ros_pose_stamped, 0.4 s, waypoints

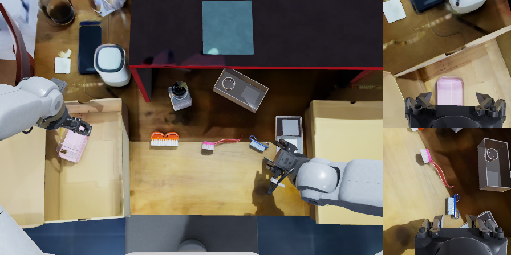R 341 -232 99, 36 16 -92, 86 -45 25, 47. L 413 348 90, 0 0 -100, -34 -94 0, 89. Camera 164 -1 1235, 21 0 -98, 0 -100 0
right_pose: {position: {x: 0.3415, y: -0.2322, z: 0.0985}, orientation: {x: 0.829, y: 0.523, z: 0.199, w: 0.027}}
right_gripper: {position: 0.0472}
left_pose: {position: {x: 0.4133, y: 0.3478, z: 0.0900}, orientation: {x: 0.985, y: -0.172, z: -0.001, w: 0.002}}
left_gripper: {position: 0.0894}

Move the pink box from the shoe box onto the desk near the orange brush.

right_pose: {position: {x: 0.3426, y: -0.2315, z: 0.0987}, orientation: {x: 0.830, y: 0.521, z: 0.197, w: 0.025}}
right_gripper: {position: 0.0482}
left_pose: {position: {x: 0.4153, y: 0.3553, z: 0.0810}, orientation: {x: 0.985, y: -0.172, z: -0.001, w: 0.001}}
left_gripper: {position: 0.0757}
